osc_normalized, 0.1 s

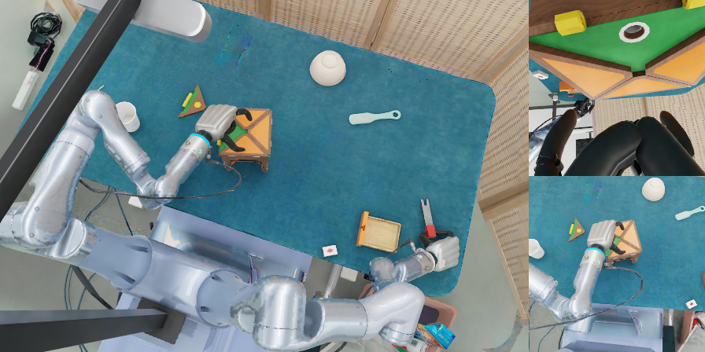R 366 -576 14, 75 33 -57, 40 -92 -1, 20, tips -20 91 115, -41 108 143, -39 76 93, -50 75 74, -64 75 60. L 398 0 203, 16 -75 -65, 99 13 10, 76, tips 16 80 137, 33 142 152, 30 72 85, 43 78 70, 57 75 56. Camera 7 -193 1224, 28 10 -95, 34 -94 0

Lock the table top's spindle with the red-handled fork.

[0.005, 0.034, 0.081, 0.001, -0.004, 0.050, 1.00, 0.000, 0.000, 0.000, 0.000, 0.000, 0.000, 0.000, 0.000, 0.000, 0.000, 0.000, 0.000, 0.000, 0.000, 0.000, 0.000, 0.000, 0.000, 0.000, 0.000, 0.000, 0.37, -0.006, 0.018, -0.021, 0.001, -0.035, -0.005, 0.000, 0.000, 0.000, 0.000, 0.000, 0.000, 0.000, 0.000, 0.000]
